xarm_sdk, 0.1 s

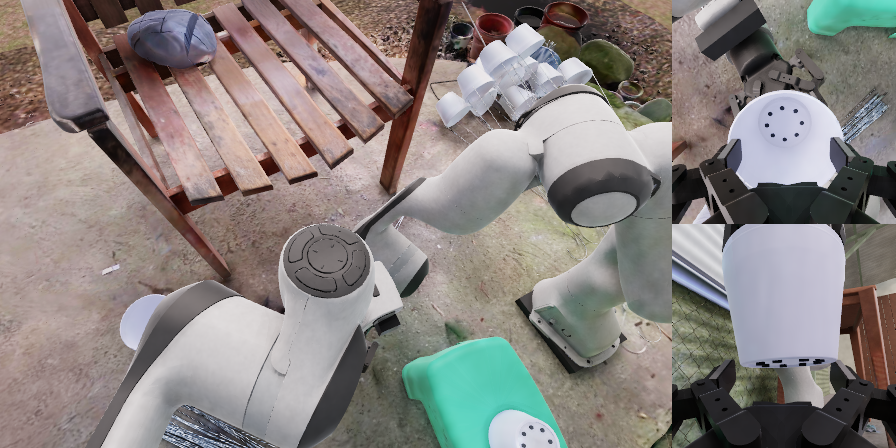R 119 132 277, -39 77 50, 89 46 -2, 85. L 130 116 371, 2 2 -100, -100 8 -2, 79. Camera 18 156 969, 42 -22 -88, -45 -89 0
right.set_servo_cartesian([119.3, 132.2, 277.4, -2.5, -60.1, -60.1])
right.set_gripper_position(846)
left.set_servo_cartesian([130.3, 116.0, 371.5, -179.0, 1.3, -94.5])
left.set_gripper_position(786)

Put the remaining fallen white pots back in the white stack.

right.set_servo_cartesian([118.4, 129.9, 277.2, -1.0, -60.2, -61.0])
right.set_gripper_position(850)
left.set_servo_cartesian([130.4, 107.1, 357.7, -180.0, 0.0, -97.0])
left.set_gripper_position(788)
